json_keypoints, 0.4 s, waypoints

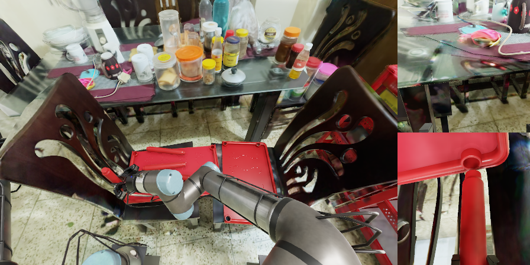R 284 349 262, 15 85 -50, -98 17 0, 27. L 374 703 436, 85 1 -52, 0 -100 -2, 87. Camera 61 -20 909, 60 6 -80, 6 -100 -3
{"right": {"points": [265.8, 247.1, 322.1, 307.5, 345.2, 262.1, 260.7, 353.5, 262.0]}, "left": {"points": [271.3, 702.7, 498.7, 373.6, 649.7, 435.5, 374.1, 756.9, 437.4]}}

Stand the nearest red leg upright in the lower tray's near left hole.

{"right": {"points": [264.2, 248.9, 305.4, 293.3, 348.8, 244.9, 273.6, 352.3, 244.5]}}
